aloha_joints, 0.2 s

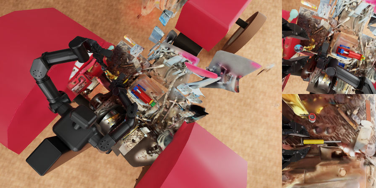R joints -71 -7 97 -79 -132 7 -71, 473 87 36, 37 0 -93, 0 -100 0, 34. L joints 23 149 47 -89 72 53 -73, 467 173 488, 4 -25 -97, -96 -28 3, 52. Camera 324 -289 1586, 12 10 -99, 66 -76 0
[0.406, 2.594, 0.821, -1.558, 1.265, 0.918, -1.266, 0.51, -1.238, -0.128, 1.698, -1.381, -2.296, 0.119, -1.231, 0.33]

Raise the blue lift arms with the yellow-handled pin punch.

[0.406, 2.594, 0.821, -1.558, 1.265, 0.918, -1.266, 0.51, -1.234, -0.120, 1.703, -1.360, -2.293, 0.124, -1.215, 0.33]
